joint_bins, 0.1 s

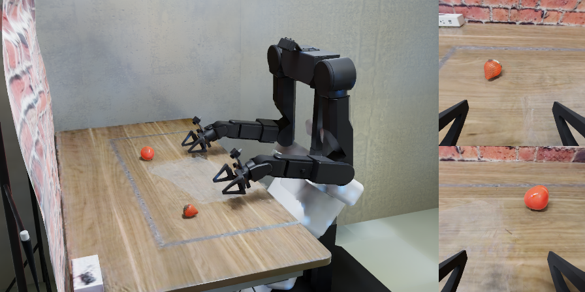R joints 5 5 -2 -105 -7 1 34, 439 -234 58, 92 2 -40, 1 -100 -2, 95. L joints -3 -4 1 105 5 -1 -31, 450 223 75, 94 -2 -33, -2 -100 1, 99. Camera 984 1688 792, -32 -88 -34, -94 34 0

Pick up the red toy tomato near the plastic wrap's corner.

118 141 126 134 112 143 140 227 128 128 128 128 128 128 128 253
